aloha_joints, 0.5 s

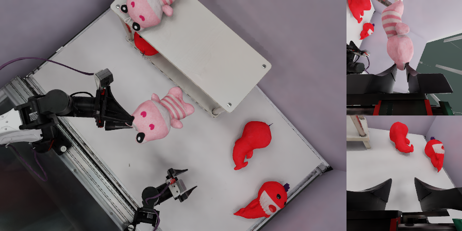R joints 39 82 20 39 53 4, 320 -215 101, 94 -26 -23, -21 -95 23, 69. L joints -24 70 74 -12 19 -113, 324 67 439, 72 -68 -12, 38 24 89, 27. Camera 394 -41 1191, 4 5 -100, 75 -66 0
[-0.427, 1.219, 1.299, -0.216, 0.325, -1.968, 0.32, 0.689, 1.423, 0.349, 0.689, 0.923, 0.078, 0.82]

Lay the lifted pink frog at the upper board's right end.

[-0.526, 1.473, 1.261, 0.453, -0.022, -1.942, 0.00, 0.425, 1.338, 0.397, 0.372, 0.835, 0.192, 0.81]
